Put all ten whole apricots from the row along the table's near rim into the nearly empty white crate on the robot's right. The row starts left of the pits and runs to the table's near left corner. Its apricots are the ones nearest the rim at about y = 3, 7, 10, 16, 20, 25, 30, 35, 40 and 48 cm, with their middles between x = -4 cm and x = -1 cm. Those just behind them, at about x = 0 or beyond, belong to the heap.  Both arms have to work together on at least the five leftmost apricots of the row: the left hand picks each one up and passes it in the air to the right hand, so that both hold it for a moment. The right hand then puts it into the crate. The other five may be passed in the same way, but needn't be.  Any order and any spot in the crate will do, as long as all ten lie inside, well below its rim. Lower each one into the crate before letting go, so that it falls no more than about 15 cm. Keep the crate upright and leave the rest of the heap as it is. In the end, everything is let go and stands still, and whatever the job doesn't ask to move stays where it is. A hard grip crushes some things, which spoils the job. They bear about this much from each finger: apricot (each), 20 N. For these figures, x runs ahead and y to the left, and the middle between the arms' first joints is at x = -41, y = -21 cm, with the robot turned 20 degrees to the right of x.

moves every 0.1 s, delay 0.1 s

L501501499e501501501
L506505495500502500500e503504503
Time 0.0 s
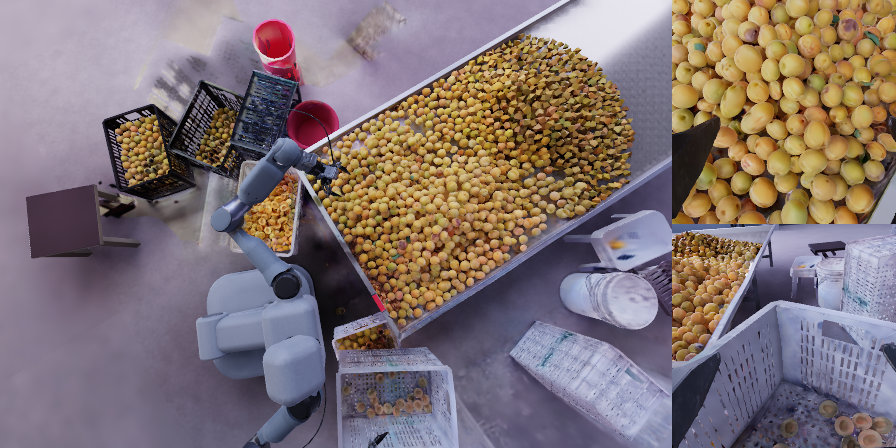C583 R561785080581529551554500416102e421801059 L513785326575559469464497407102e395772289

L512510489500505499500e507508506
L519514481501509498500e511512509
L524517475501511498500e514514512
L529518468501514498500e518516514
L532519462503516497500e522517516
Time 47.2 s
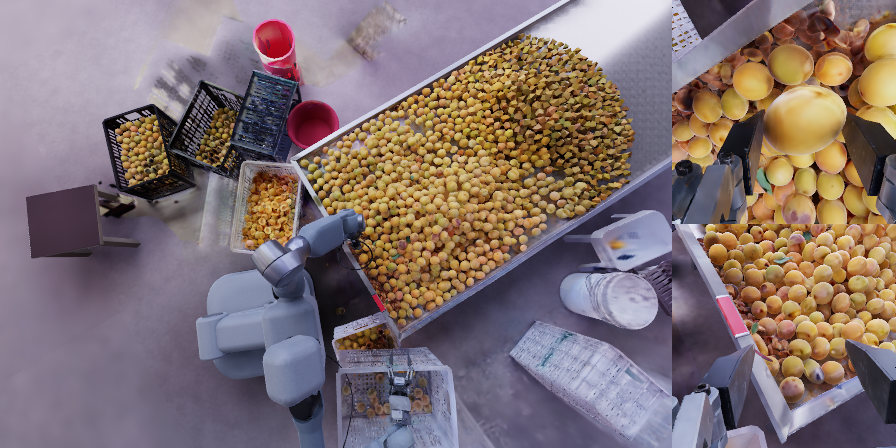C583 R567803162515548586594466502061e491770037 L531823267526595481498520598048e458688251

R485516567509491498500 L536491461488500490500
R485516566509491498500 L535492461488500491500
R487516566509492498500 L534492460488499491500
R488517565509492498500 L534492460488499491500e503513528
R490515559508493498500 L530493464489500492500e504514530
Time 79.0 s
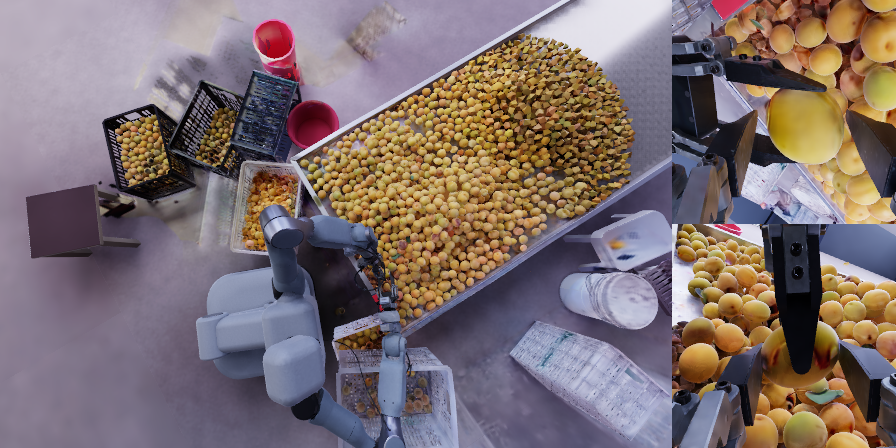C583 R556818237496523597588455514047e548770077 L558817233549572451505554584058e456700275

R501498490499501500500 L481482525507495504500
R502496480498503501500 L472481537510493505500
R503491459496506502500 L469492545510492505500
R501488443494507502500 L467506547510491506500
R499486437493508502500 L465513548510491506500
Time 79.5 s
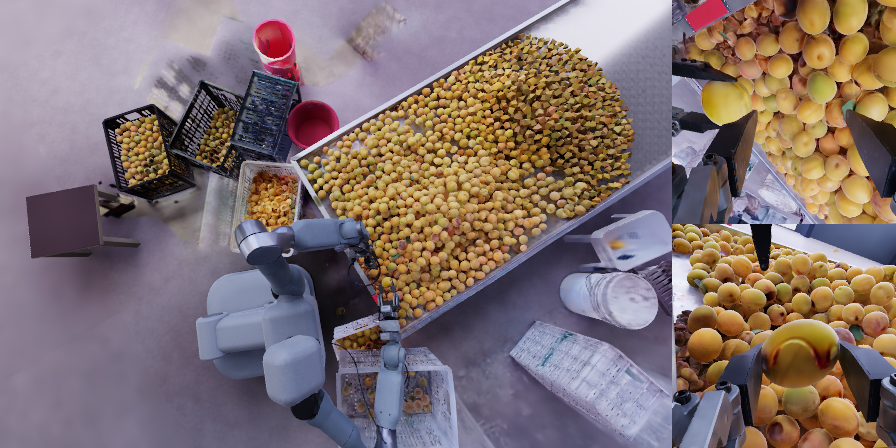C583 R558816224503527596590458509047e540767066 L546811249546582467492542591058e442694264

R496486437494508503500 L465512547510492506500
R496486437494508503500 L465512547509492506500
R498487437494508503500 L466511547510492506500
R498485437494508502500 L465512547510491506500
R499486437494509502500 L465512547509492506500
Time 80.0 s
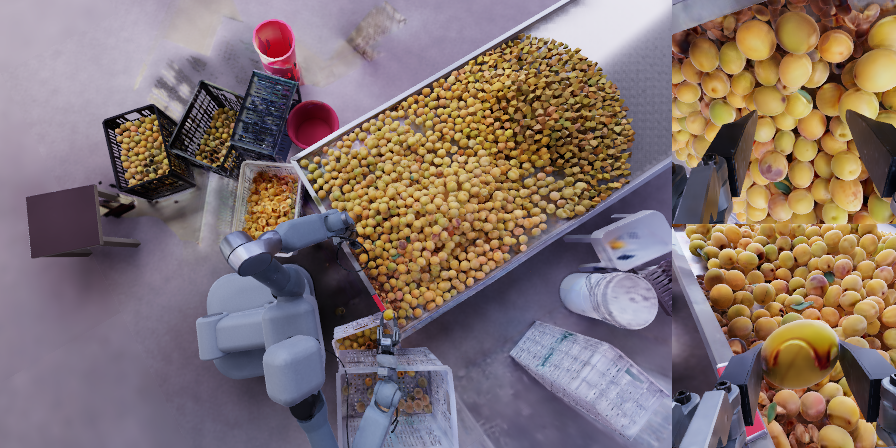C583 R558811190516540590593464500047e507766042 L528818273540591488475523594058e435692256

R500485438495509502500 L465512547507493508500e510494490
R500485437494509502500 L466510549506493509500e518493494
R502485436494509502500 L465511550505493511500
R503485436494509501500 L464512549504493512500
R505489434494510502500 L466512549504493511500
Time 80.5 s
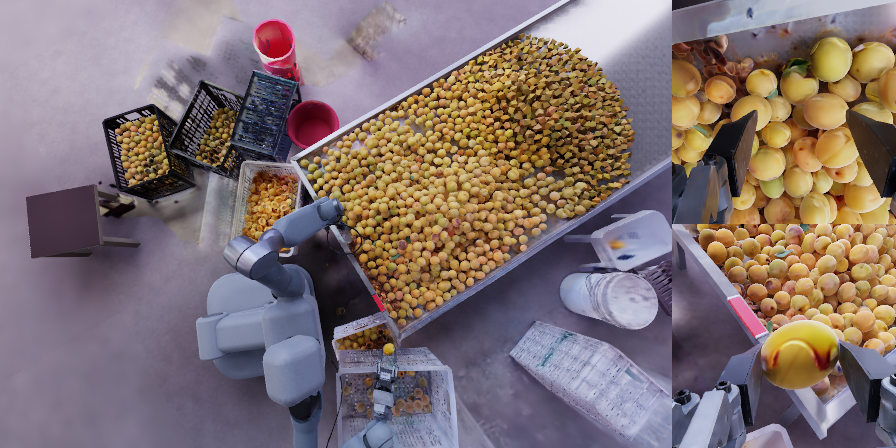C583 R557805156527552581594468489047e472777035 L510824297525597503462507592058e440690254

R505492434494510502500 L465511549504494511500e535499509
R505498434494510502500 L464511550504494512500e542500509
R504502433494510502500 L463511552504494512500
R503508433494510503500 L467510546503494511500
R504512434494510503500 L471509541503494510500e537507513
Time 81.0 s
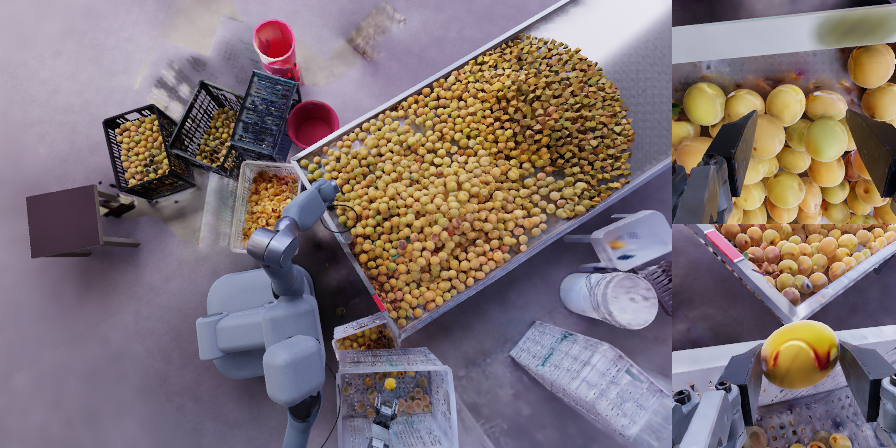C583 R558805121537562569593470477047e452785038 L492831320504599510453493588058e455691260

R503516441495509503500 L480505531503497507500e538505505
R502517447496509503500e477487505 L485503521503498505500
R501513464497506502500e483484503 L493500511502499502500
R501509477498504501500 L498499505e519501495
R500504490 L500499502e518500495
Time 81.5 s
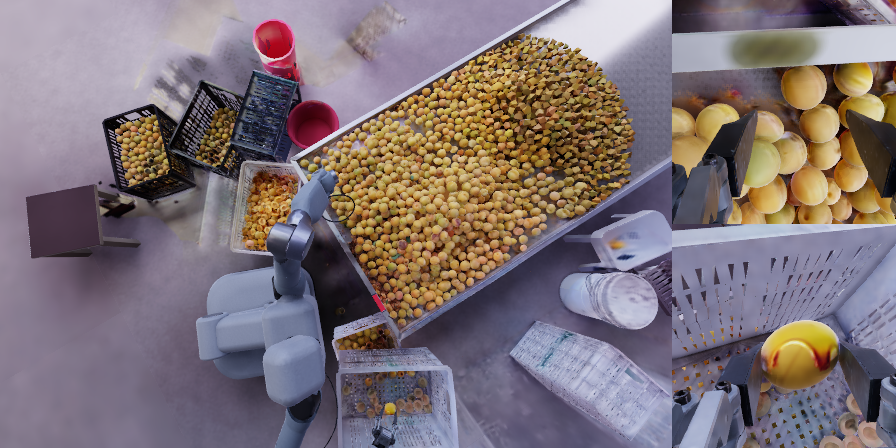C583 R559812096543569558590471467047e442782041 L485833331495599512449487585058e466694264

R500501496 L497498504
L499499503
L500499503
hold
hold
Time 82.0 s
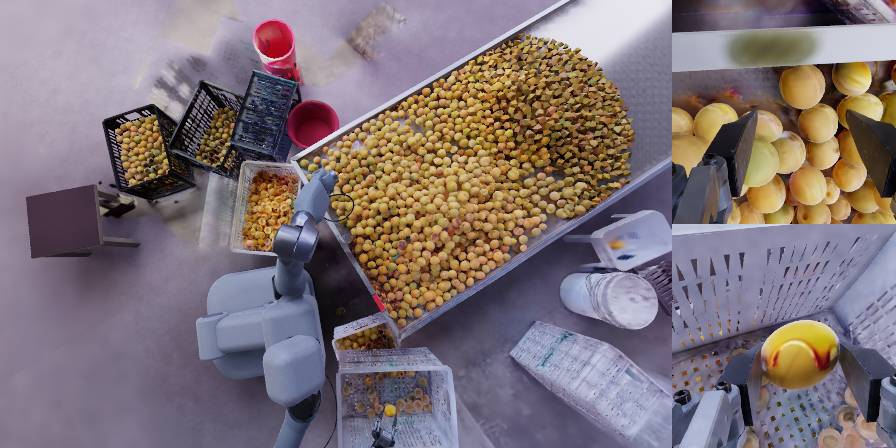C583 R559813094544569557590471466047e441781041 L485833331495599513449486585058e470694263

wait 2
R500508500499500501500 L500504501500500500495
R500515500498500502500 L499508501500500500495
R499529500495499503500 L498516501500500500492
R499540502494499504500e502484498 L498521501500500500494e515509511
R498546503494499505500e504483497 L498521499e516509510
R497548502493499505500 L495517499
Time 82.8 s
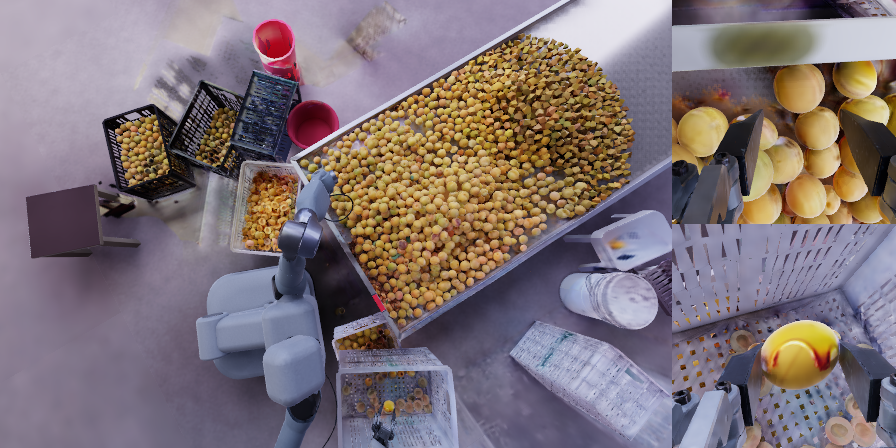C583 R559826093541575552591473468047e442778040 L485839333495599514449486585050e473696266

R497547503494500505500 L496518500
R497546504494499505500 L498520500
R497546503494499506500 L500519499
R497546503494500506500 L501516500
R498543501494500505500 L501512500
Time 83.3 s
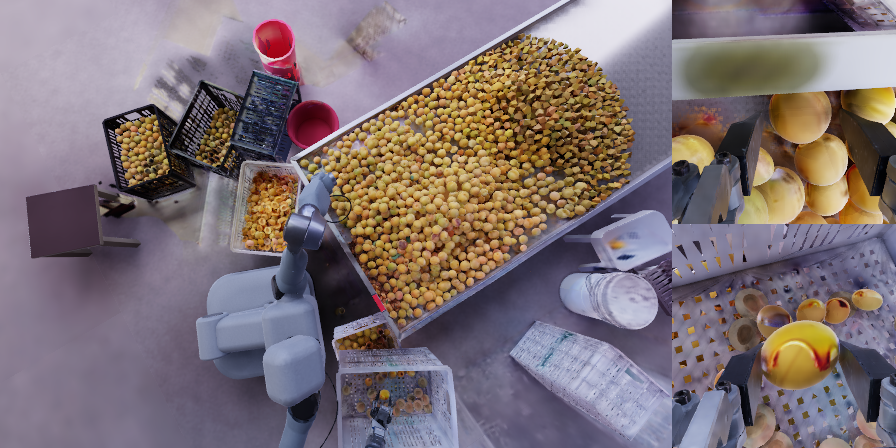C583 R559850093534584542593477471047e448773038 L483848333495599513449486585050e476700272

R498538501495500504500 L500510500
R499526500497500503500 L501506500
R498517500498500502500 L501504499
R500508499499500500519 L502502500500500500495
R500503500499500500519 L501501499499500500495
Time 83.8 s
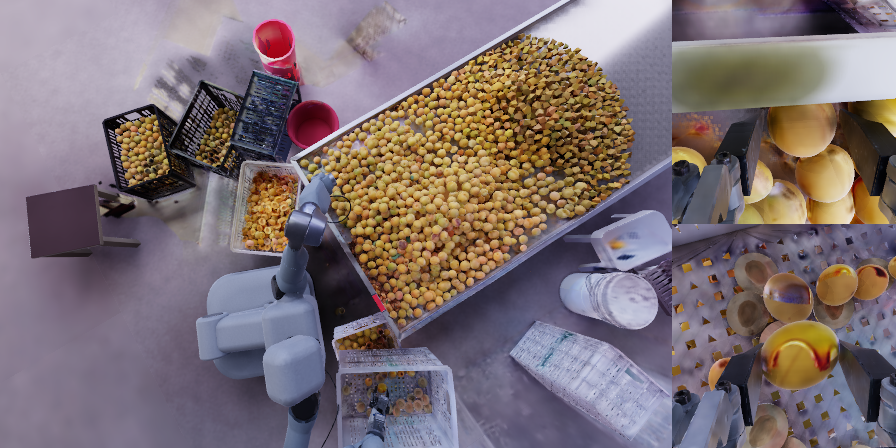C583 R558864093529588537594480472050e456771036 L483851334495599513449486585049e476702274

R501500500500500500514 L501501499499500500492
L501501499500500500492
L500501499500500500492
L500501499500500500492
L500501499500500500495
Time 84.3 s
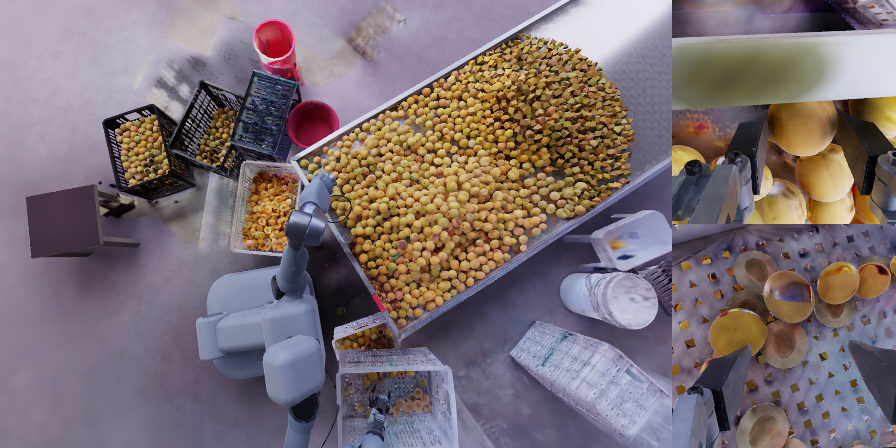C583 R558865093529588537594480472065e456771036 L483851334495599513449486585042e476702275

L500501499500500500495
L500501499500500500506
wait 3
R500489500501499500495 L500496499
R500478500502497499495 L500492499
R503456499505496497495 L500482500
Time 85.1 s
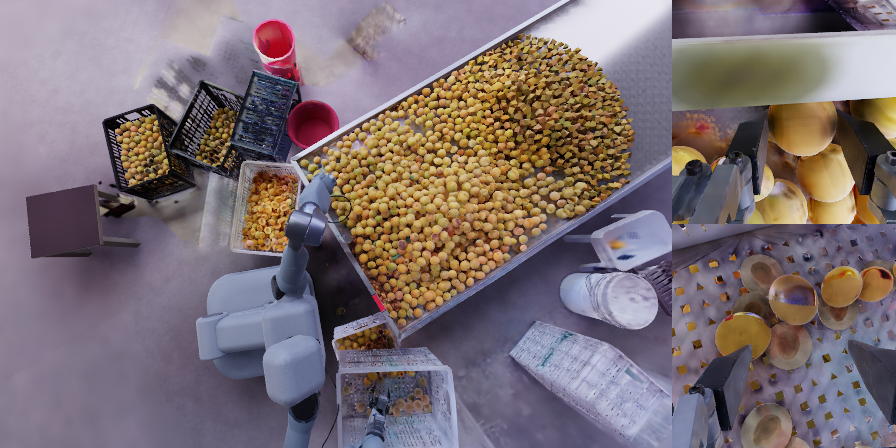C583 R557862094528588538595481474063e455771036 L483851333495599513449486585041e476702274

R503440500508494496500 L500473503
R506432498508494495500 L503462504500502497500
R505431497508494495500 L506454502499503495500
R505430500508494495500 L517455491500503492500
R504431502508494495500 L528460476500504489500
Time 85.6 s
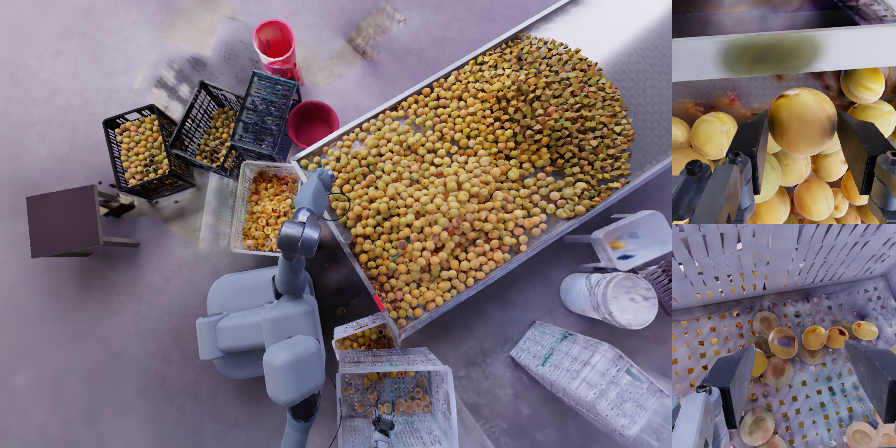C583 R557831095526580554596480483060e451774037 L486835331500599510451491587041e471695265

R504438519509492495500 L532476460498505489500
R503445533510492495500e516494496 L535488455498505490500
R500462550510492495500e515491497 L537494451497505491500
R500479559509492496500 L536493452498505491500e469493484
R496491567509491497500 L536493452498505491500e463495488
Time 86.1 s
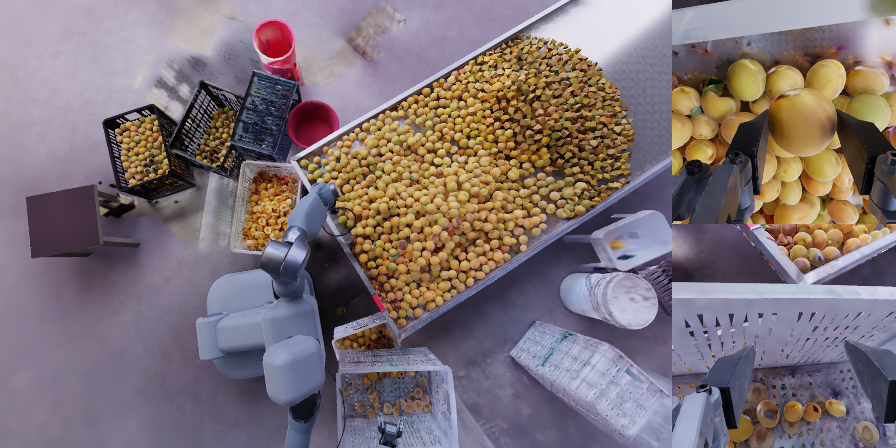C583 R558804112524566571596474492060e459774036 L503826310518598506458502591041e462688251

R497497568509491497500 L538492450497505490500
R496503568508491497500 L536492451498505491500
R496506569508492497500 L536492452499505491500e471501497
R494510568508493498500 L536493451495507491500e468506513
R493513568507492498500 L538492449490509491500
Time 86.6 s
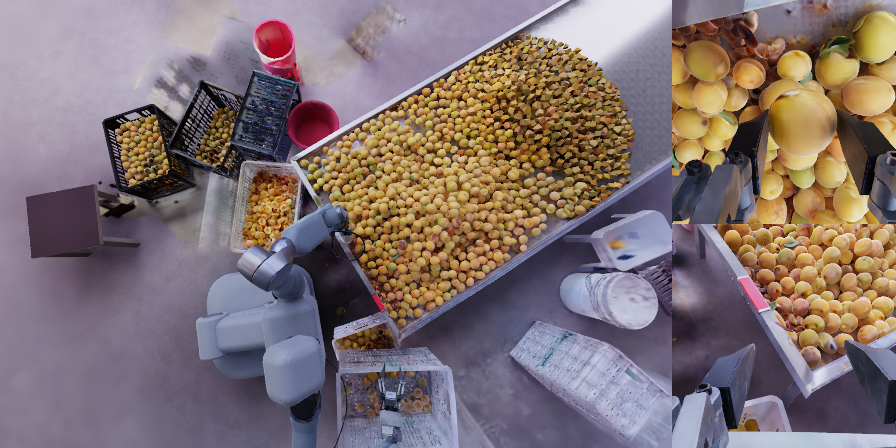C583 R559802148517552584595468500060e474772035 L521824284534594499467513593041e449687248

R494514568508492498500 L537492452490509492500
R494513567508492498500 L536492453490509492500e496509525
R494514566508492498500 L536493453490509493500e499512531
R495513567508492497500 L537492453490509493500
R497514565508492498500 L538492454490509492500
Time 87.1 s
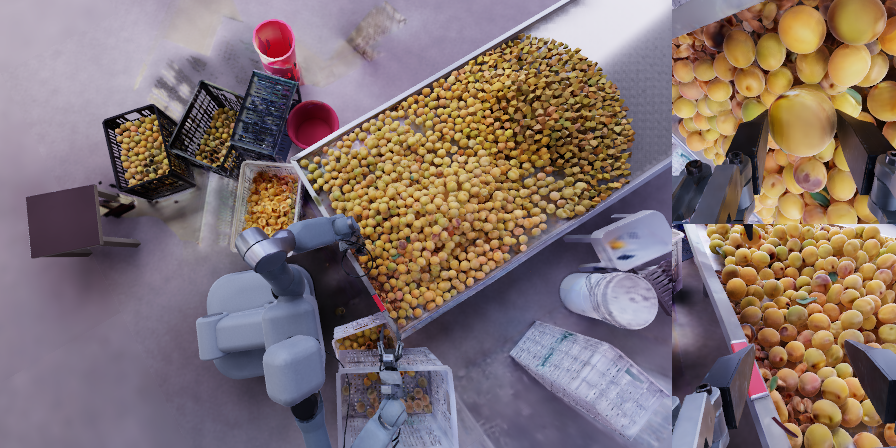C583 R558808184508538592592461508060e502770040 L540820258544586474485535592041e446692260

R498513565509493498500 L537492454489509492500
R500513558508494498500 L533493459490508493500
R499512553506494498500e551501539 L531494463492507494500e519517529
R503509536504497499500e535495530 L522496475495505496500e514514522
R503506521502498499500 L515496485496503497500
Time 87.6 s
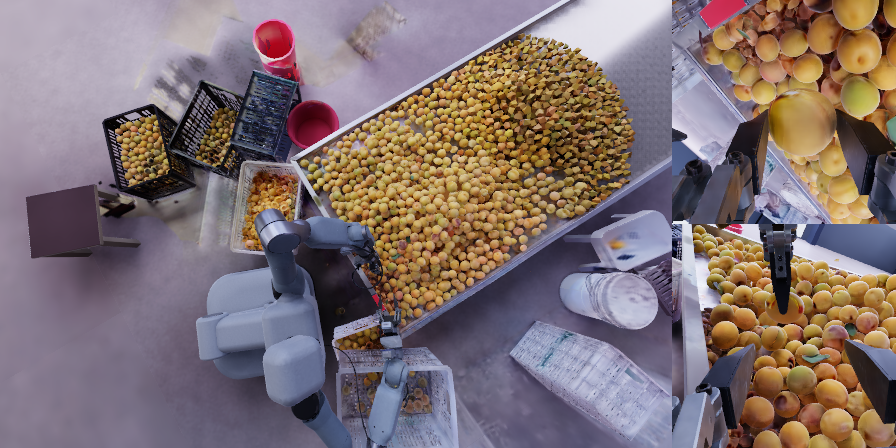C583 R557813215497524597589456514060e531773056 L556818235548574453503552585041e455698273

R504503508 L509497495
R502501503 L504498500
L503498502
L502499502
L502499502
L502499502
L502499502
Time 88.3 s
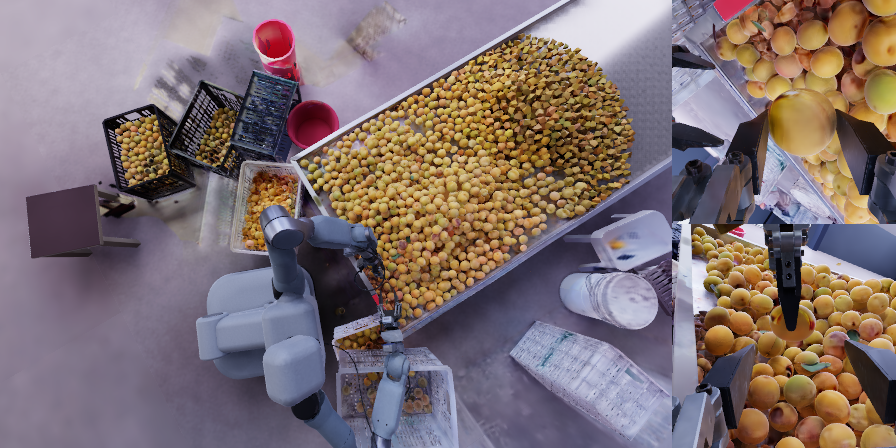C583 R558814219496523597588455514060e536772060 L558817232549572450505554584041e458700276

hold
hold
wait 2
R499502507
R498504514
R497507523
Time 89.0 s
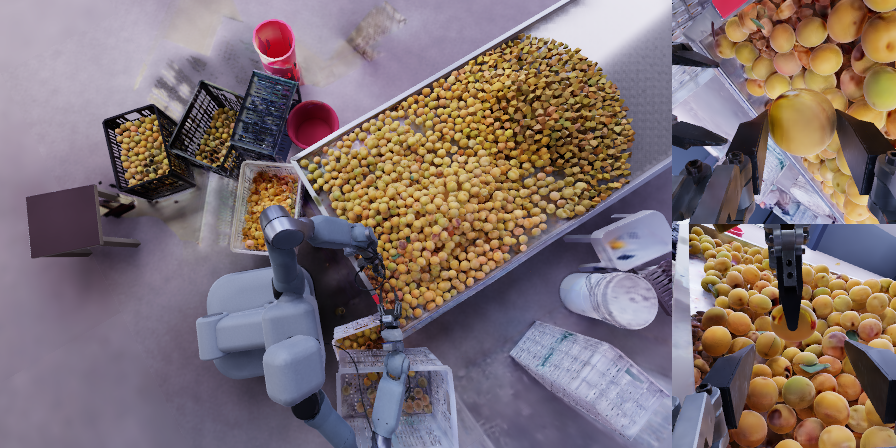C583 R558814221496523597588455514060e537773062 L559817233549572451505554584041e458700276

R498508528e521495526
R497507528e521492527
R499505524
R500504518500500500495
R500503514500500500495
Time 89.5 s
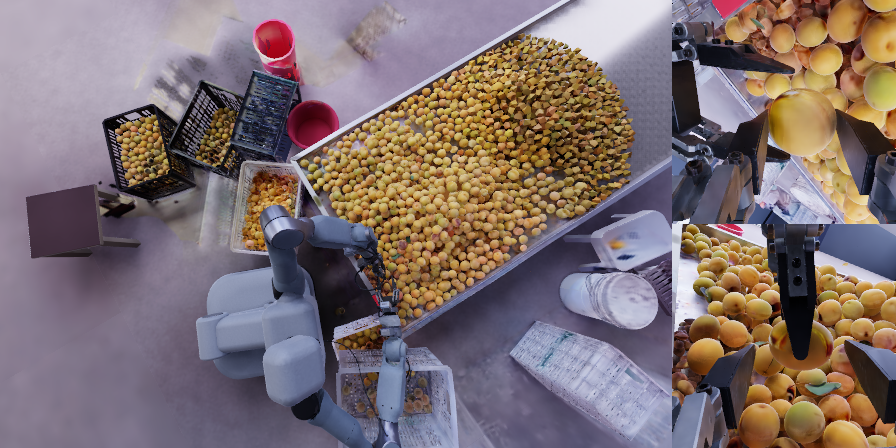C583 R556817234496523597588455514060e546772073 L559817233549572451505554584041e458700276

R500502509500500500492e506493510
R500500505500500500492e504491508
R501500501500500499492
R501499500500500500492
R501499500500500500492
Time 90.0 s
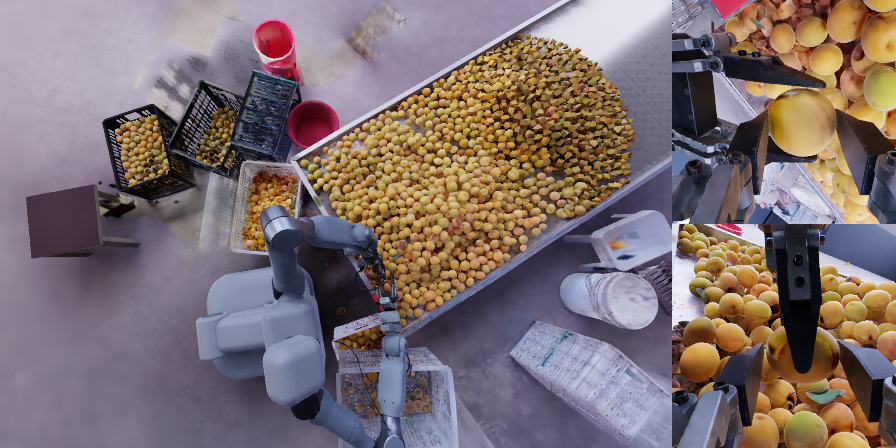C583 R556818237496522597588455514048e548770077 L559817233549572451505554584041e458700276

R500499500500500500492
R500499500500500500492
R500500500500500500495
R500500500500500500495
R500500500500500500506
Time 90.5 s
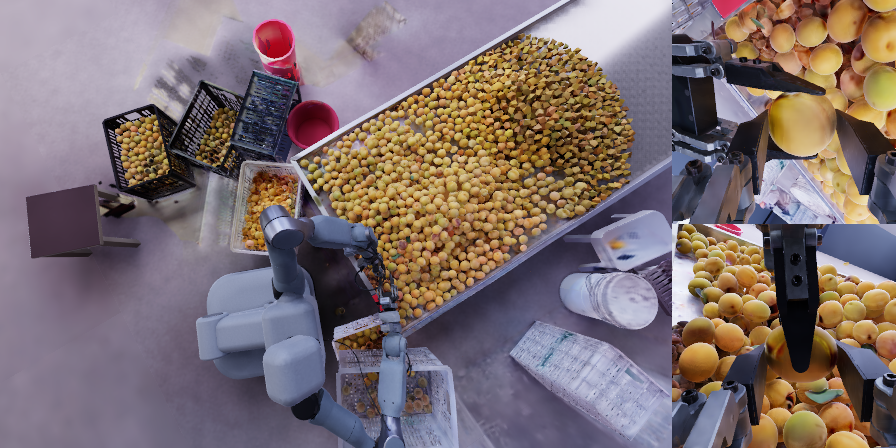C583 R556818237496522597588455514043e548770077 L559817233549572451505554584041e458700276

hold
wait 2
L500500500501500500515
L500500500501500500515
L500500500500500500511
hold
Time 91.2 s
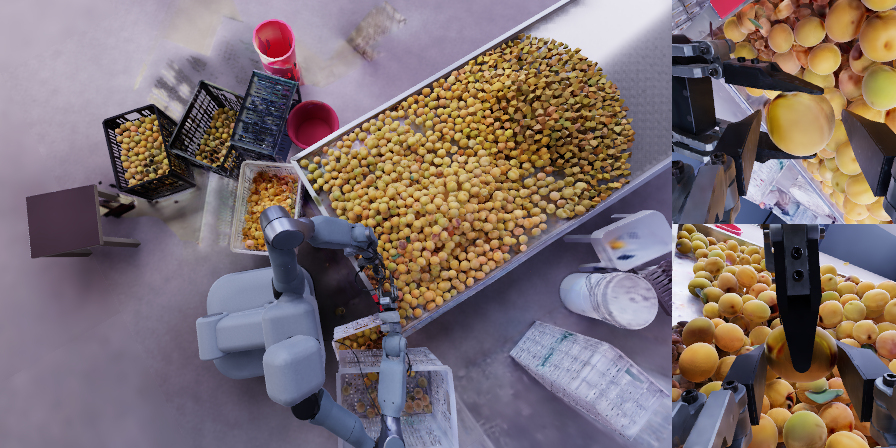C583 R556818237496522597588455514043e548770077 L559817233549572451505553584054e457700276

hold
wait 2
L495493505501499501500
L490485511503498502500
R501497490499501500500 L479482527507495504500
R502495479498503501500 L468483540509492505500
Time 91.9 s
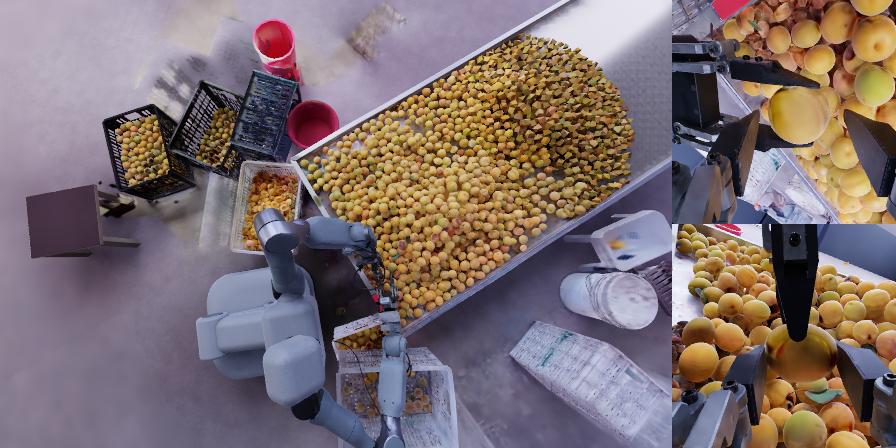C583 R557818236497523597588455514043e547770075 L555813236548575454502551586055e452698272

R506490458496506502500 L464495549510491505500
R507488442494507503500 L463507552510492506500
R513486436494509502500 L461512552510492507500
R516486437494509502500 L462512552510491506500
R519487438494508503500 L462512551509491506500
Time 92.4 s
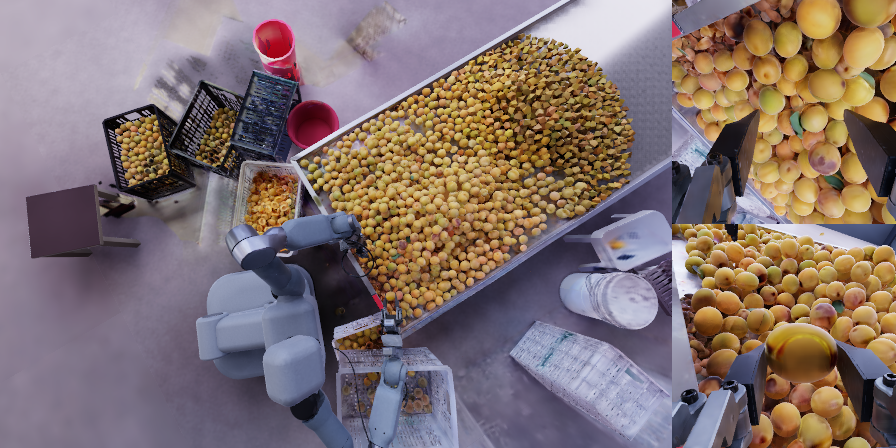C583 R562814210508532594591460506043e529765056 L537814262544586476485534593055e437693260

R521487438494509502500 L461512551509492506500
R523487437494510502500 L462512552510492506500
R522487437494509503500 L462511553510491506500e503494486
R524486437494509502500 L462511553508492508500e512494491
R527486436494510502500 L460512553505493510500
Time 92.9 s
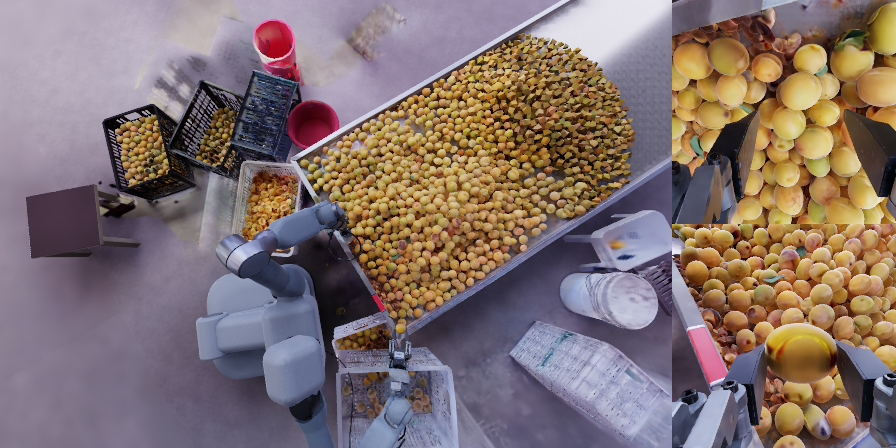C583 R572809176520544587594466496043e503766040 L517821288536593497469515594055e434692255

R526486435494510502500 L461512553504493511500
R526486435494510502500 L461512554504493511500e527498511
R527488434494510502500 L461512553503493511500e533499512
R527491434494510502500 L460512554503493512500
R527497433494511502500 L460512554504494512500
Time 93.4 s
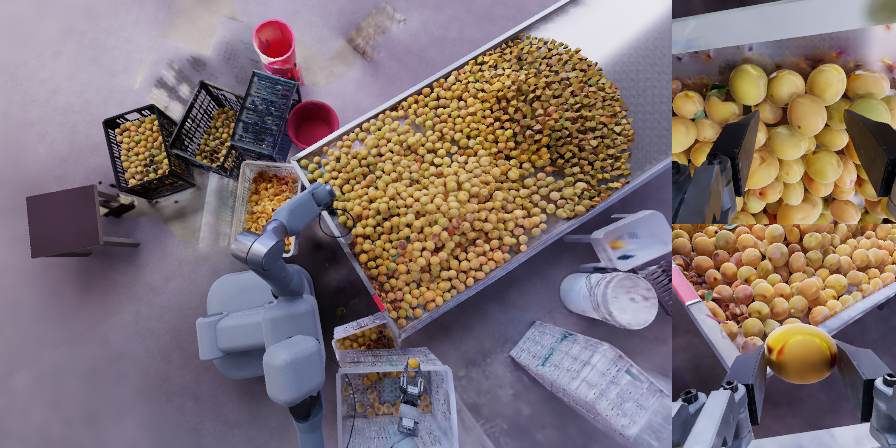C583 R584804143531556577594470485043e487771035 L497827314517598506457502590055e445691259

R526501433494511502500 L461512554504494512500
R524508433494510502500 L464511550503494511500e539508519
R524512434494510502500 L467509546503495509500e541509517
R521516440495510503500 L474505534503497507500
R518518447495509503500 L484503521502498505500
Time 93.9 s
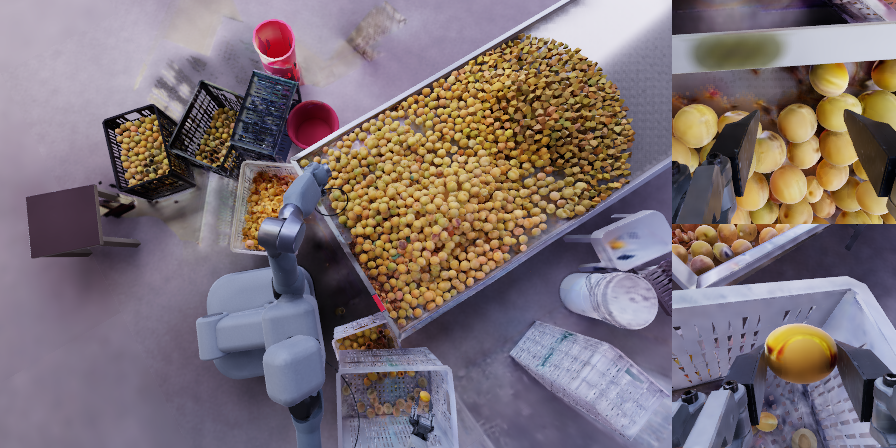C583 R595808109541566563591471472043e481773035 L480833338498599512450489586055e460695268

R511514463496506502500 L494501510e520503501
R507509477498503501500 L497500504e522501497
R503505490 L496498503
R501503496 L498498502
L500499502
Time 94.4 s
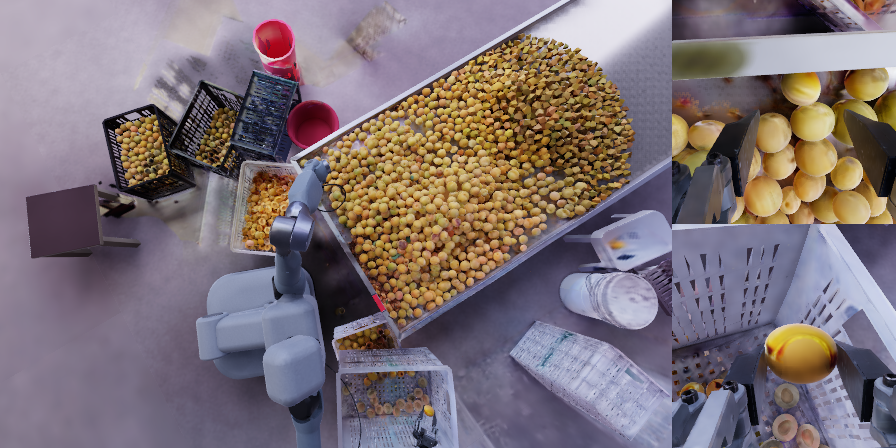C583 R599813095544570557590471467043e481774035 L477834341495599512450487585055e466697270

L500499502
L500499502
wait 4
R500507500499500501500 L499504500500500500495
R500514500498500502500 L499508501500500500495
R500529500496501503500 L498516500499500500492
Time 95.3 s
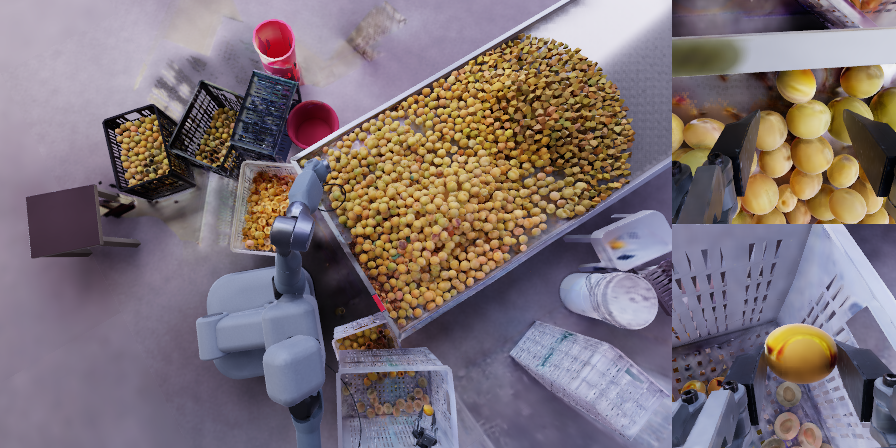C583 R599815095542571556590472467043e481773035 L477834342494599513450486585053e467697270

R500540500494501504500 L498521500499500500495e510509511
R497547501494500505500 L498520500e511509510
R498546501494499504500 L496517500
R498547500494499505500 L498518500
R499547501494500505500 L499519500
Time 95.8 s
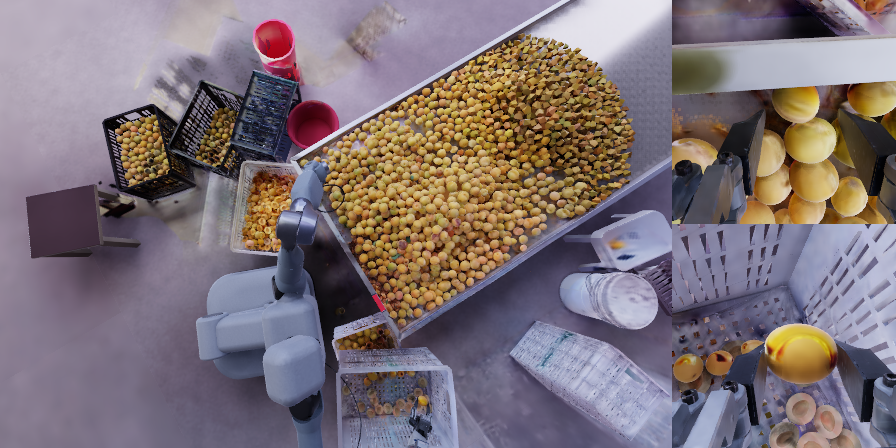C583 R599836094537579549592475470043e485771035 L476843343494599513450486585048e470701275

R500547499493501504500 L500518500
R499547499493500505500 L500517500
R498542500494500505500 L501513500
R499538499495500504500 L501510499
R499527498496501503500 L501506500
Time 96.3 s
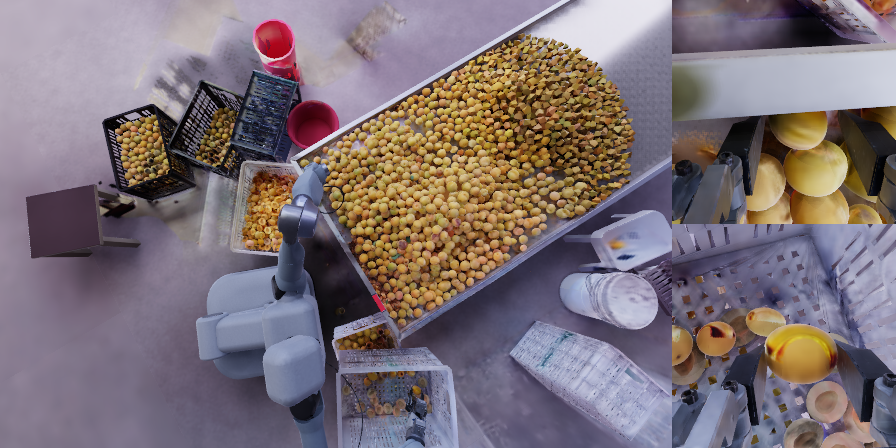C583 R599859094531587539594479473043e493769037 L476851343494599513450486585048e470705280

R500517498497501502500 L500505499
R501507499499500500524 L501503499500500500495
R501502499500500500524 L501502499500500500495
R501500499500500500517 L501501498500500499492
L500501498500500500492
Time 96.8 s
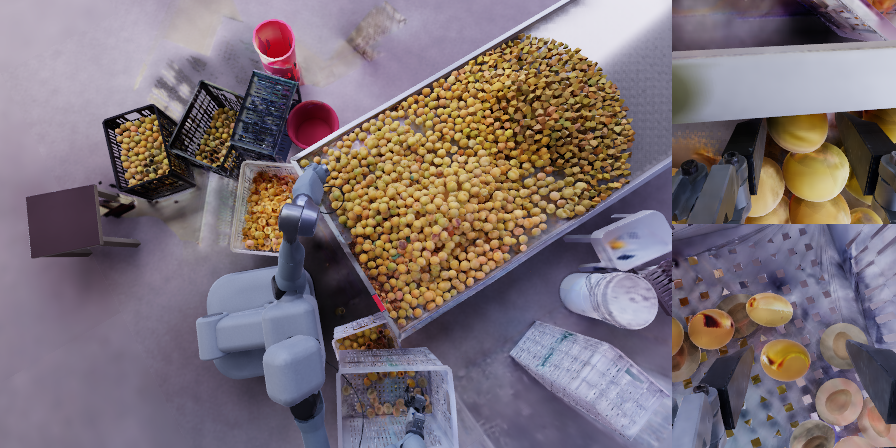C583 R598865093529589537594481473064e497769038 L476852344494599513450486585043e470705281

L500501498499500500492
L500501499499500500492
L500501500500500500492
L500501500500500500492
L500500499500500500492
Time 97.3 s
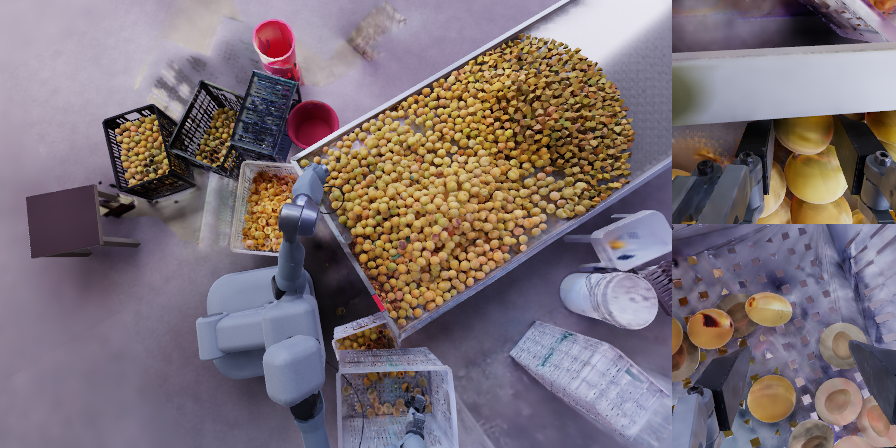C583 R598865093529589537594481473065e497769038 L476852343494599513449486585034e470706281

L500500499500500500495
L500500500500500500506
hold
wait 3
R500489500501499499495 L500496500
R500478500503498499495 L500491500
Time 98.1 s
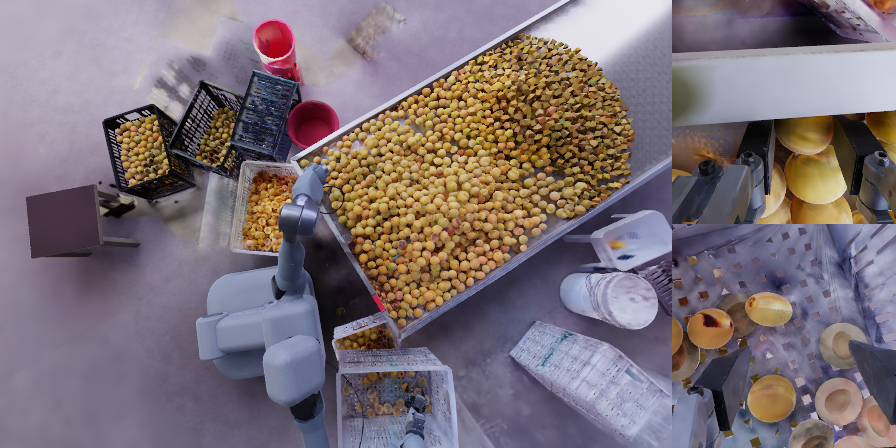C583 R598864093528589537594481473065e497769038 L476852343494599513449486585033e470705280

R503453501506496497492 L500481500
R503436501508494496492 L500473501
R506426499509494495492 L504460499500501497500
R505426499509494495495 L508450497499503493500
R504427502509494495500 L520456482499504491500
